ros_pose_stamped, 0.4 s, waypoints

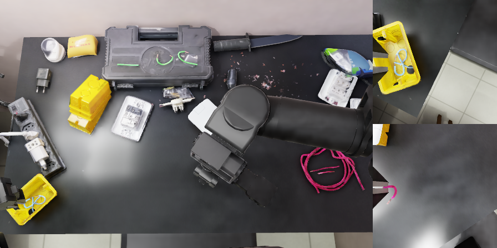R 257 -54 94, 0 0 -100, -81 59 0, 2. L 193 408 99, 0 0 -100, -42 91 0, 12. Camera 150 6 862, 28 0 -96, -1 -100 0
right_pose: {position: {x: 0.2567, y: -0.0535, z: 0.0941}, orientation: {x: 0.452, y: -0.892, z: -0.002, w: 0.000}}
right_gripper: {position: 0.0023}
left_pose: {position: {x: 0.1930, y: 0.4080, z: 0.0985}, orientation: {x: -0.215, y: 0.977, z: -0.002, w: 0.001}}
left_gripper: {position: 0.0124}

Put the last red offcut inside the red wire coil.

right_pose: {position: {x: 0.2651, y: -0.2099, z: 0.0886}, orientation: {x: 0.470, y: -0.883, z: 0.003, w: 0.001}}
right_gripper: {position: 0.0000}
left_pose: {position: {x: 0.1928, y: 0.4080, z: 0.0984}, orientation: {x: -0.215, y: 0.977, z: -0.003, w: 0.001}}
left_gripper: {position: 0.0127}
